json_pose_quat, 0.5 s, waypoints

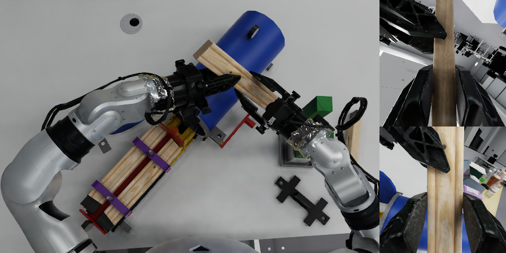R 325 -95 274, 75 66 -8, 63 -66 40, 35. L 335 -65 295, 32 -91 -25, 76 40 -51, 19. Camera 123 12 839, 23 -1 -97, -4 -100 0
{"right": {"position": [0.325, -0.095, 0.274], "rotation": [0.105, -0.620, -0.397, -0.669], "gripper": 0.035}, "left": {"position": [0.335, -0.065, 0.295], "rotation": [0.381, 0.263, 0.747, -0.478], "gripper": 0.019}}

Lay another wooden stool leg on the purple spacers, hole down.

{"right": {"position": [0.324, -0.094, 0.272], "rotation": [0.108, -0.621, -0.400, -0.665], "gripper": 0.020}, "left": {"position": [0.335, -0.065, 0.296], "rotation": [0.379, 0.264, 0.746, -0.480], "gripper": 0.034}}
